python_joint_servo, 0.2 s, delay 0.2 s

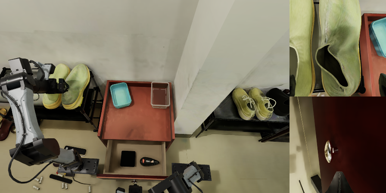R joints 122 125 70 -51 32 35, -84 -7 330, 57 8 -82, 82 1 57, 0. L joints 25 85 102 -79 20 19, 316 394 679, 54 -13 -83, -2 -99 14, 97. Camera -103 -37 1345, 50 0 -86, 5 -100 2
right.servo_j([2.130, 2.187, 1.221, -0.887, 0.555, 0.607])
right.gripper.move(0.000)
left.servo_j([0.435, 1.478, 1.781, -1.385, 0.348, 0.329])
left.gripper.move(0.097)

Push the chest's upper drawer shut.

right.servo_j([1.989, 2.094, 1.070, -0.736, 0.583, 0.450])
left.servo_j([0.325, 1.737, 1.971, -1.451, 0.256, 0.264])
left.gripper.move(0.098)
